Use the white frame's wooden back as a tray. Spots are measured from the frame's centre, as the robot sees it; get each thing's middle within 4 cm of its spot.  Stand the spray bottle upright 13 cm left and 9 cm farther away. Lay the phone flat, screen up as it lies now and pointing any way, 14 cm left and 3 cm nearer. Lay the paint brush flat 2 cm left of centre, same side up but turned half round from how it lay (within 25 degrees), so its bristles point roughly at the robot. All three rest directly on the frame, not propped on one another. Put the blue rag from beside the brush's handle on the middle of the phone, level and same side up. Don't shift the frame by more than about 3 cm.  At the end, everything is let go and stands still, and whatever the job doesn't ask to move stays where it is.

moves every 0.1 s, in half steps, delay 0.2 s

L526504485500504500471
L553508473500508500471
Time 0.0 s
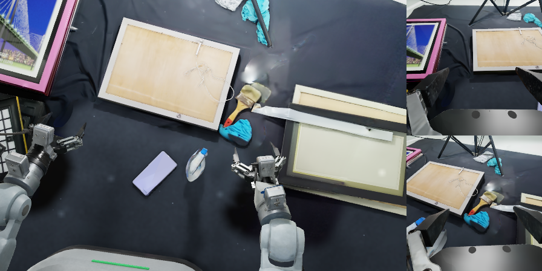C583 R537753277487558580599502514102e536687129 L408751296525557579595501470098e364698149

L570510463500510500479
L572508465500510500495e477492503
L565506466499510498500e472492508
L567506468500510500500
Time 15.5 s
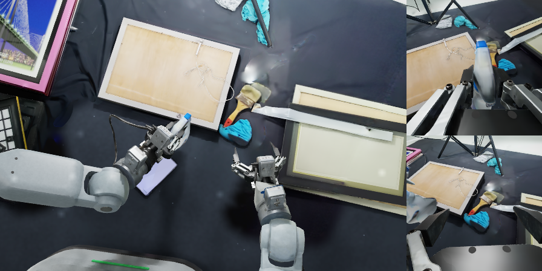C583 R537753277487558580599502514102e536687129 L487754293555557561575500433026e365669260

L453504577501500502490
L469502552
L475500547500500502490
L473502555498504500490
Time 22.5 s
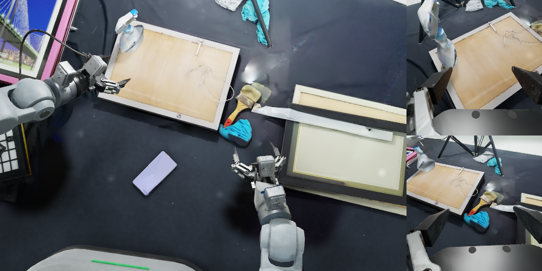C583 R537753277487558580599502514101e536687129 L441767330553570548567501426093e345651259

L512514449495500503500
L509518443495498505500
L514526421492500506500
L512516447495502505500
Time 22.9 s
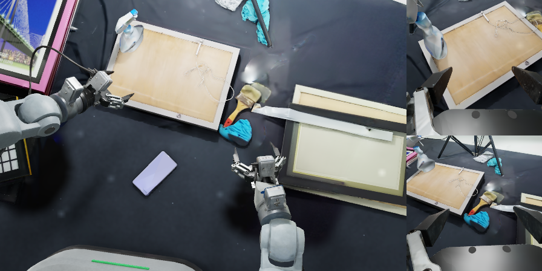C583 R537753277487558580599502514101e536687129 L443771319550573546568501427093e344652258

L514514450495500503500
L514516442495498505500
L521524419492500506500e511508505
L517514446495502503500e511502507
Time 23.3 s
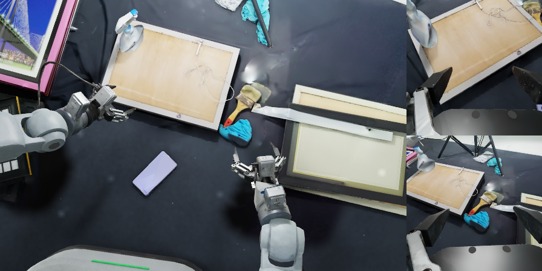C583 R537753277487558580599502514101e536687129 L444774309546577544569501427093e345654258

L514512450495502503500
L511516445495500505500
L518522424492500506500
L515516446495500503500
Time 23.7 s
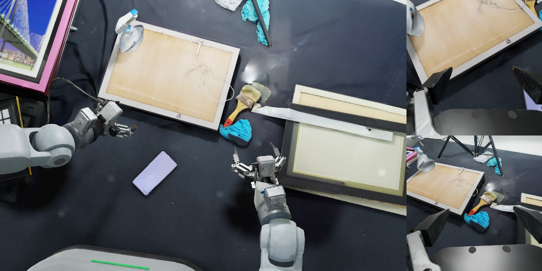C583 R537753277487558580599502514101e536687129 L446778298543580542569501428093e346656258

L514514448495502503500
L512518441495500505500
L518522422492500506500
L512514447495500505500
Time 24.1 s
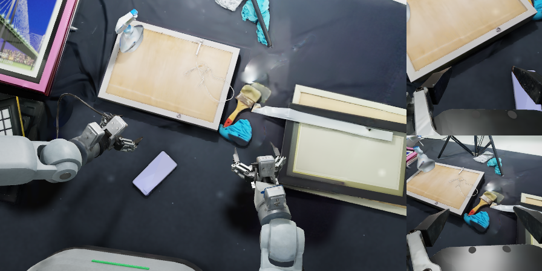C583 R537753277487558580599502514101e536687129 L448781289541582540569500428093e348658258

L512514449495502503500
L511518443497500505500
L517524420492500506500
L515512446495500503500
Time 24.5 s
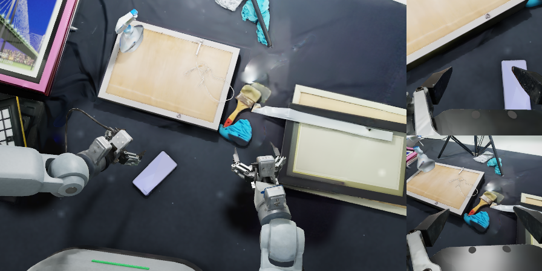C583 R537753277487558580599502514101e536687129 L449785278537585538570501428093e351662257

L511512451495500503500
L511518443495500505500
L517520428493500504500
L512514449495500503500
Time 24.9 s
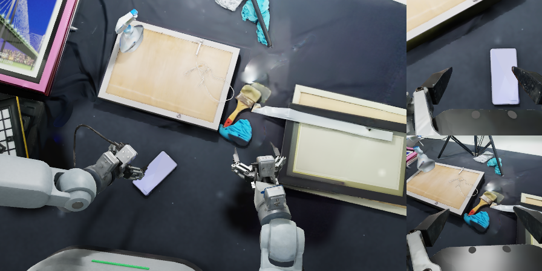C583 R537753277487558580599502514101e536687129 L452788267534587535570500429093e354667257

L509510461497500503500
L508510467
L511510463497500503500
L507508471
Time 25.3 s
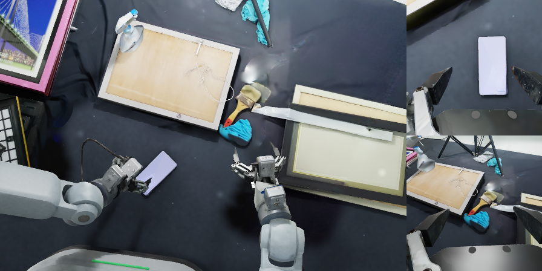C583 R537753277487558580599502514101e536687129 L453792257532589532571501429093e358672255

L507504477498500501500
L504502482
L506502483
L506502485498502501500
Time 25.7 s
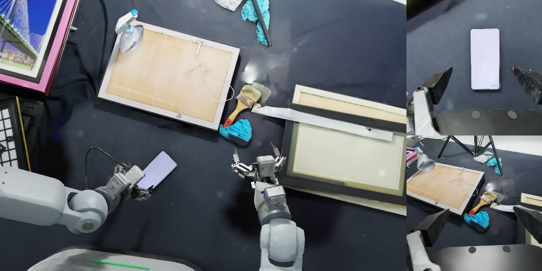C583 R537753277487558580599502514101e536687129 L454793254530590531571501430093e360674255

L506502483e511502505
L505502487
L503500495
hold
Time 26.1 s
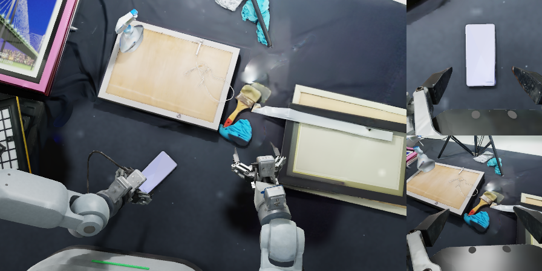C583 R537753277487558580599502514101e536687129 L455794250530591530570500429093e361675255

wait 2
L509518506
L516538512500498500500
L518558521
L519566525
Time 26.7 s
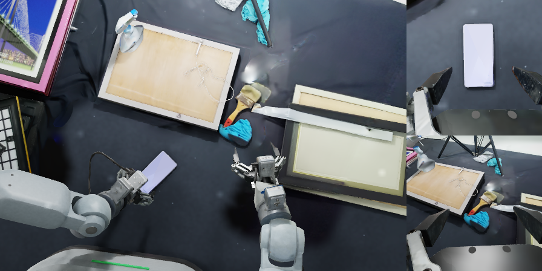C583 R537753277487558580599502514101e536687129 L457799251530591530570500429093e365677254

L515562526
L511552525
L506534518
L505522513
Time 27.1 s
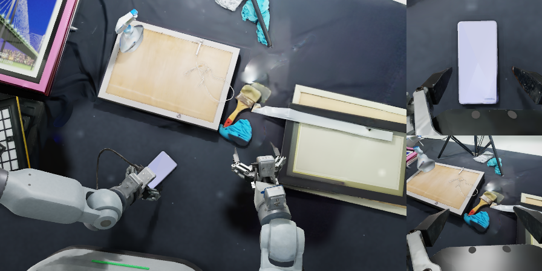C583 R537753277487558580599502514101e536687129 L460809254530591530571500429093e370681253

L503510507500498500460
L501502504500498500460
L501500502500500500460
L501500502500500500460
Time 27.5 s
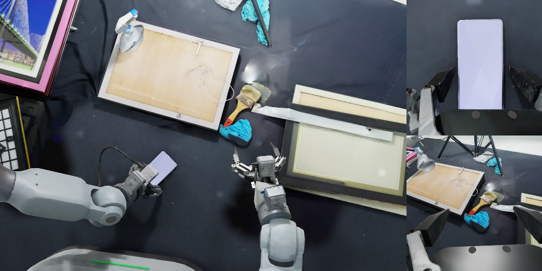C583 R537753277487558580599502514101e536687129 L461811255529591530571500430071e372683252

L501500502500500500460
L500500502500500500460
L500490502
L500480502
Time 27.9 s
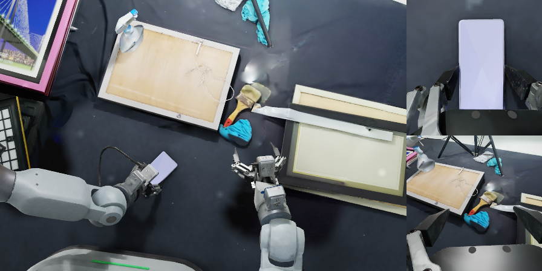C583 R537753277487558580599502514101e536687129 L461811256529591530571500430071e372683252

L501458502
L503442503
L506442501
L506450499
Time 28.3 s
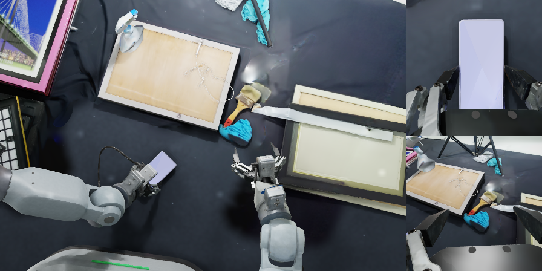C583 R537753277487558580599502514101e536687129 L460804256529591530571501430071e370680254

L504470499
L504486501
L501496502
L499498504
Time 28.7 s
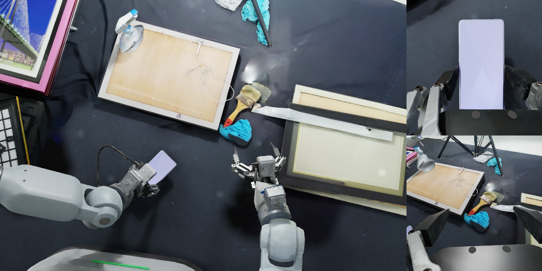C583 R537753277487558580599502514101e536687129 L461799255529591530571500430071e368678255

L499498504
hold
hold
hold
hold
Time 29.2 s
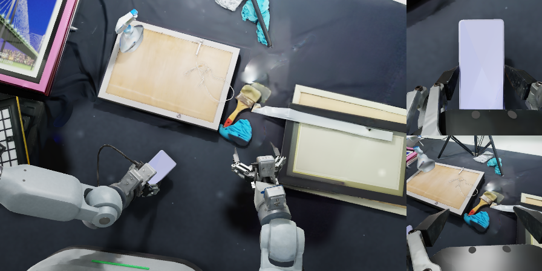C583 R537753277487558580599502514101e536687129 L461799256529591530571500430071e367677256

hold
L496490528
L489480555
L489480555
L490484553
L487486556
L481482580
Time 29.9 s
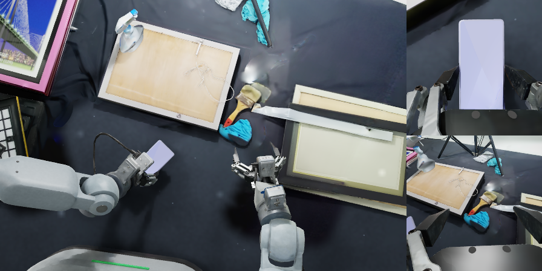C583 R537753277487558580599502514101e536687129 L459795265530591529571500429071e365672258

L487488556
L488496551
L487500556
L479496583
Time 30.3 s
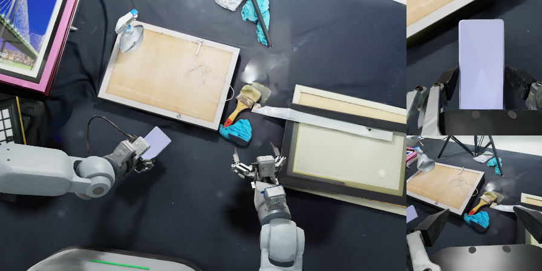C583 R537753277487558580599502514101e536687129 L457793276530591529571499429071e363667260

L484496560
L485500556
L486502558
L481500584
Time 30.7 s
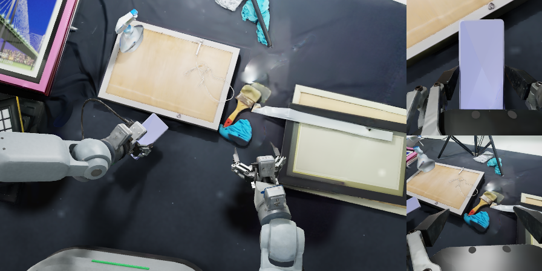C583 R537753277487558580599502514101e536687129 L454793288530591529571499429071e362664262

L486498558
L487500556502496500490
L488502561
L481500582
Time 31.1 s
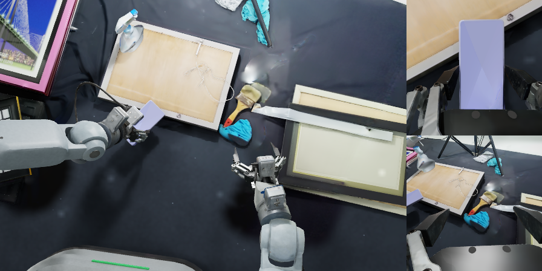C583 R537753277487558580599502514101e536687129 L452793297530591529571499430071e363662263

L486498560
L487500556
L488502561
L481500582
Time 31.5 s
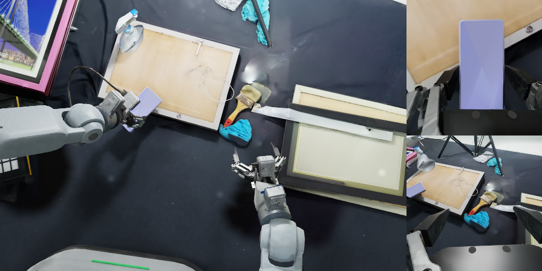C583 R537753277487558580599502514101e536687129 L449793309530591530572499430071e365661264

L482498561
L484500558
L486504562
L479504581
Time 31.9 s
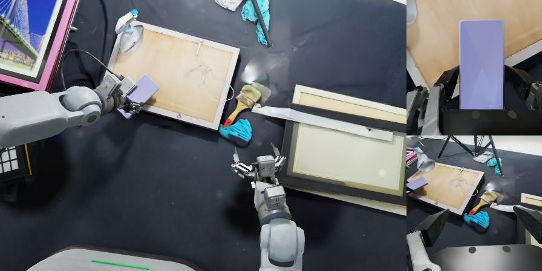C583 R537753277487558580599502514101e536687129 L447793320530591530572499430071e368661266

L478504561
L482508551
L487514546
L484516550
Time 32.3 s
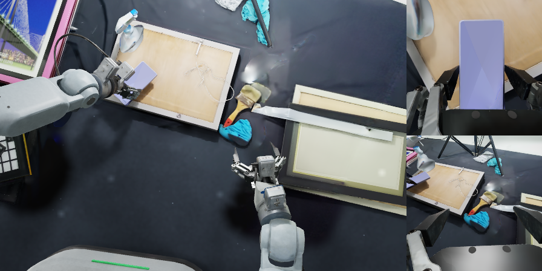C583 R537753277487558580599502514101e536687129 L444794332530591530572499430071e373661267

L480514543
L485520527
L492522517
L493522511
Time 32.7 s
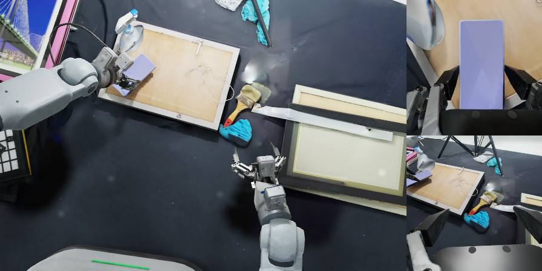C583 R537753277487558580599502514101e536687129 L443796340530591531572500431071e379664267

L491518510
L493514511
L497514505
L498516501
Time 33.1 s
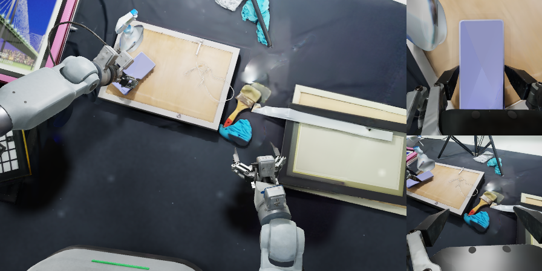C583 R537753277487558580599502514101e536687129 L442799342529591530572500431071e382667266

L498516500
L498510501500500500519
L498504501502500500519
L498502501502500500517
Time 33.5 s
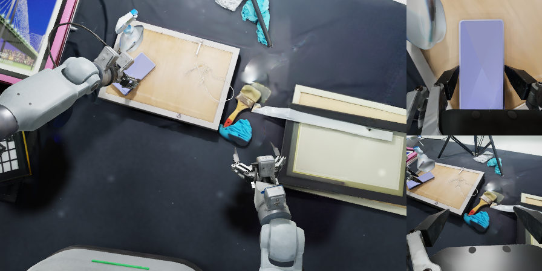C583 R537753277487558580599502514101e536687129 L442802341529591530572500431072e384669265

L499504498500500500506
hold
hold
hold
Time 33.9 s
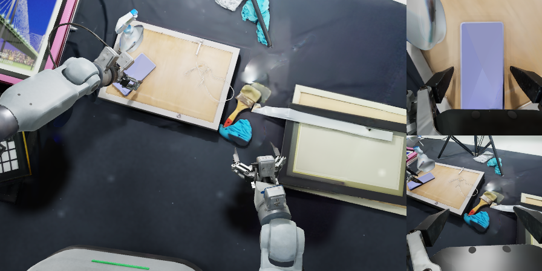C583 R537753277487558580599502514101e536687129 L442802342529590531572500431089e384669265

hold
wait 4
R497514512493508503460 L499478498
R495528521485516503460 L495458495
R486536534482520506460 L484440488502498499500
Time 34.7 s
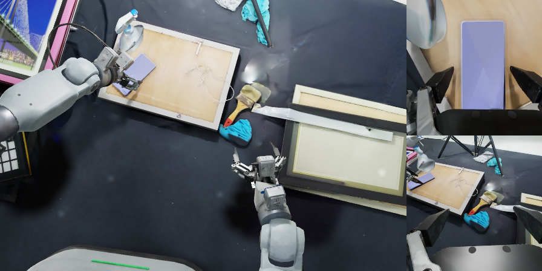C583 R538756277491562578599502510083e534690132 L441800341529591531572501431089e380666265

R483538539480524506469 L479434477503498495500
R487526530487516505480e494528544 L489456475
R485520527489512504490e505518542 L484464472503500495500
R498532524485516501500 L471460467508498494500
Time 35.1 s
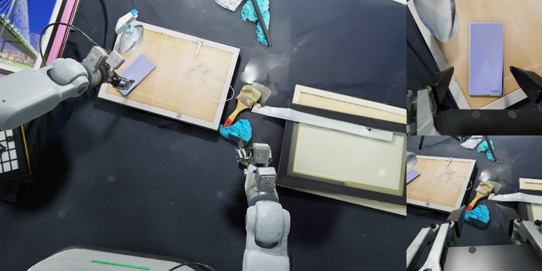C583 R534762283497569572600507497044e530696139 L436791339529590533573501432089e368659266

R485530529487516505500 L455462465506496493500
R487532528484518507500e564490562 L462462460506498493500
R496534526481516502500e572486572 L462460458508498492500
R492532527484514500500 L458462461508498494500
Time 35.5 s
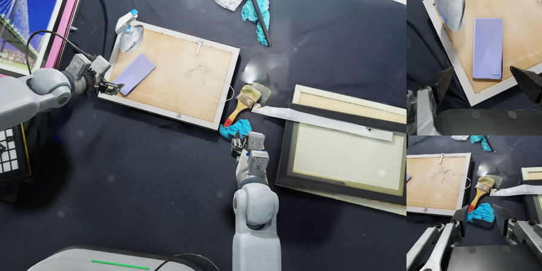C583 R534769288505578562598509481042e533699151 L427783332533586539575501434089e352653262

R488534526485516503500 L458462459506498493500
R490536526483518504500e513506575 L460458462506496491500
R490534526483516502500e511504575 L455462463508496494500
R497530530484516500500 L458462461508498494500
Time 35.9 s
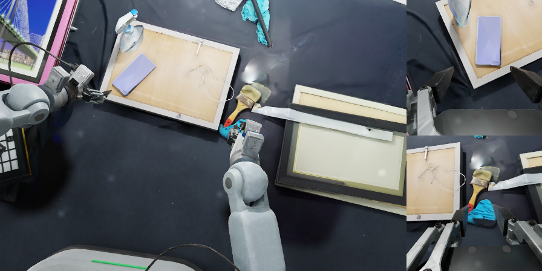C583 R532775292509584553595509470042e538699163 L418776326535582544577501436089e340648256

R493534529483518504500 L458460459508498492500
R489534528485518505500 L455462465508496494500
R496534528485518503500 L455462463506496493500
R490536524483518504500e485500574 L459460464506496491500
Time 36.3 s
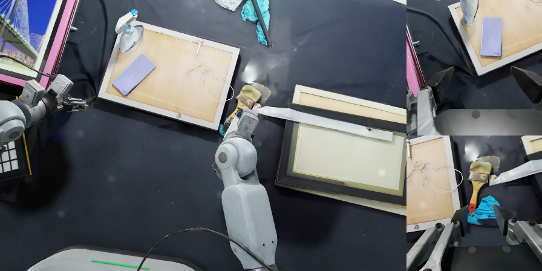C583 R531781298514590542590506457042e537701178 L408770319538578550578502438089e328643247

R495530523485516503500e495492573 L458464468506496493500
R502518517490510500500 L479478477
R497518512492508500500 L485478484505498497500
R496518509491508502500e505488540 L483478486505498495500
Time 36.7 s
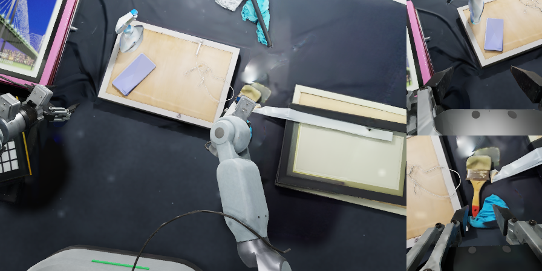C583 R530786302516594531585504447042e534701191 L400764314539575553580501440089e320639238

R495516511493508503500e515482540 L477484482
R508510510494506499500 L485486486502498499500
R503510507494504499500 L490484489
R497510505496504501500e514484528 L490488491503500497500
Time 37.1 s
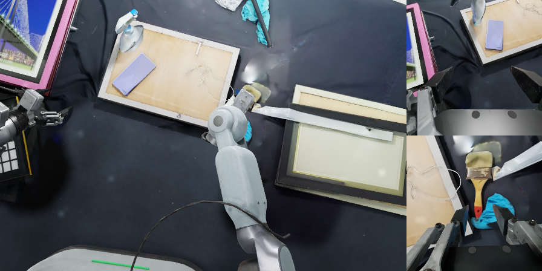C583 R529789304516595525582502442042e535699198 L396760311540572556581501441089e317637233

R497508505496504501500e522478528 L489488493
R507506506 L489490493
R503506507496502499500 L490490491502498499500
R497508503e512484521 L495492495
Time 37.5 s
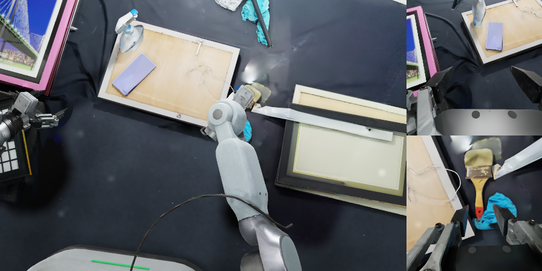C583 R529791305516596523580501441042e536697202 L394759309541571557581500441089e315636231

R498504501e515486516 L497496495
R506500501 L499498498
hold
hold
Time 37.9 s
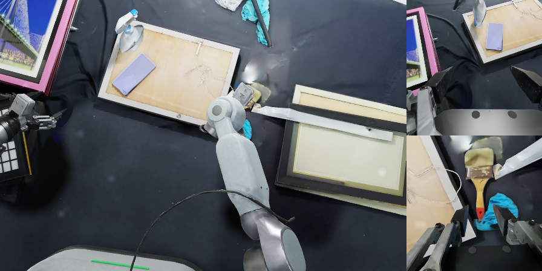C583 R528792306516596521580500440042e537695205 L394758309541570558581500442089e314636229

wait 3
R507518506500502500500
R512538511
R514556509498504500500
R516562510e487490538
R513554507e492488535
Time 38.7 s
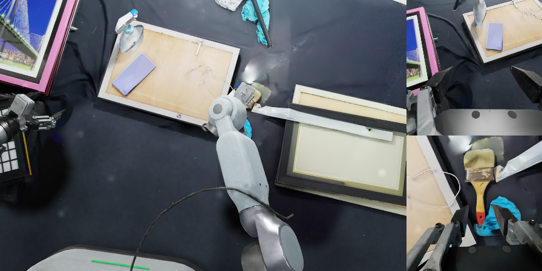C583 R530798308516596522579500439042e536695208 L394758308541570558581500442089e314636229

R516544504
R510538502
R507532504
R507522504
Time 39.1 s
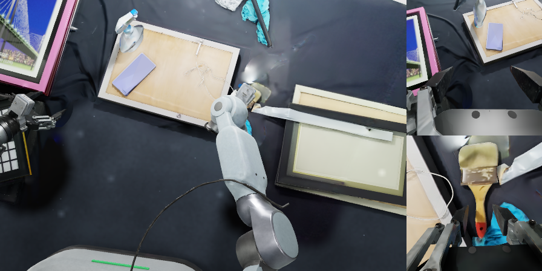C583 R532807310516596521579500439042e533694214 L394758309541570558581501442089e314636229

R506516501
R502510500500500500460
R500504500500500500460e506492508
R498500500500500500469e507492506
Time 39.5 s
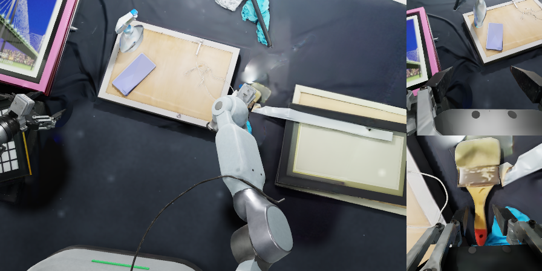C583 R533810310517596521579500438031e531693216 L394758309541570558581501442089e314636229

R502498500500500500483
R500500500500500500483
R500500500500500500483
R500486500
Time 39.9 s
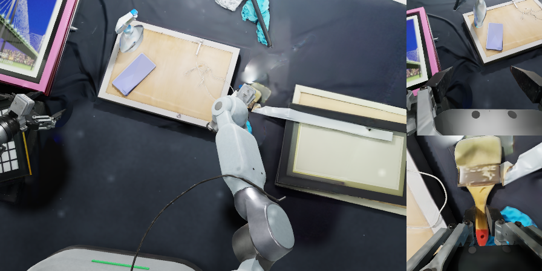C583 R533810310517596521579500438018e532693216 L394758309541570558581501442089e314636229

R498472500
R498444501
R496424501
R494406507
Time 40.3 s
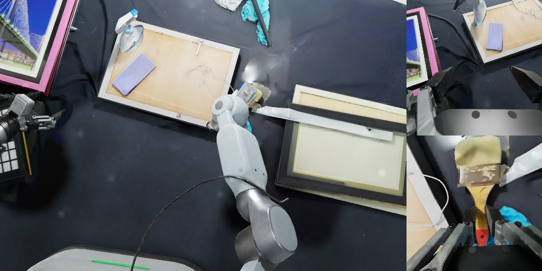C583 R533803309517596520578499438018e536692214 L394758309541570558581501442089e314636229

R492400508
R492418508e541476491
R493438504e535474498
R498468501
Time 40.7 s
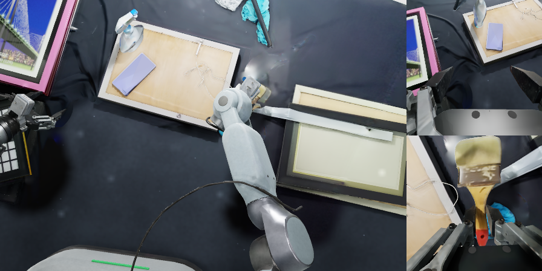C583 R533786310516597520578500438018e542689211 L394758309541570558581501442089e314636229

R497488503
R498500500
hold
hold
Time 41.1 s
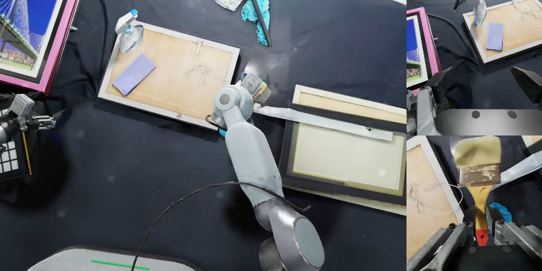C583 R532784310516596521583499444018e548683214 L394758309541570558581501442089e314636229

R498502500492454492490
R500500500484408482490
R506498499483392476490
R515496499484390472490
R516500493481380469490e505302639
R524500487475368465490e480330623
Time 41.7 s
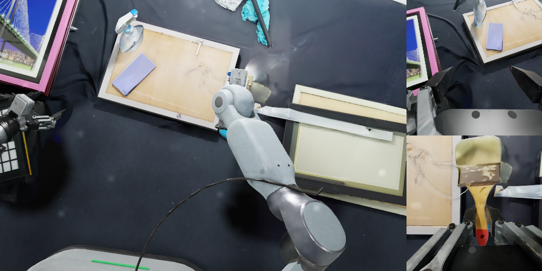C583 R529784312513596523599485504018e552665226 L394758309541570558581501442089e314636229

R539498484474356461490e461356604
R547494484472358461490e450384585
R540496485474372463490e445414567
R522496495480386471490
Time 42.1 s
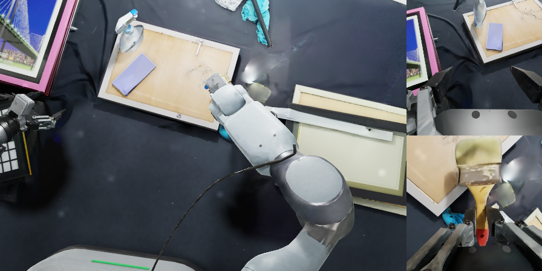C583 R531784311514597521551475582018e547643242 L394758309541570558581501442089e314636229

R493492504492428482490
R477488511501466486490
R448484521507472489490
R435482522507468489490
